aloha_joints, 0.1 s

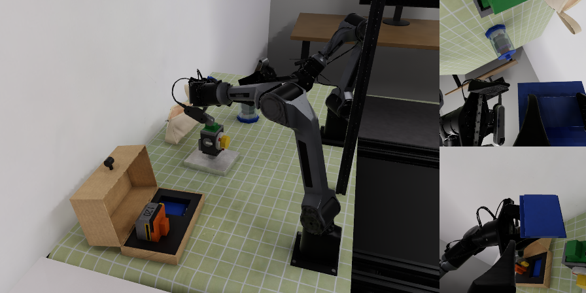R joints 34 80 -25 -3 -49 58, 312 -74 245, 79 62 3, 35 -41 -84, 81. L joints -22 110 -88 -74 58 -57, 382 -25 247, 17 -88 -43, 91 -2 41, 40. Camera 0 1059 745, 27 -81 -52, -95 -32 0
[-0.388, 1.923, -1.537, -1.286, 1.013, -0.990, 0.40, 0.591, 1.389, -0.436, -0.059, -0.856, 1.019, 0.81]

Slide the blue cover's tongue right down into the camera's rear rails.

[-0.388, 1.928, -1.544, -1.286, 1.024, -0.991, 0.00, 0.595, 1.396, -0.430, -0.071, -0.857, 1.030, 0.82]
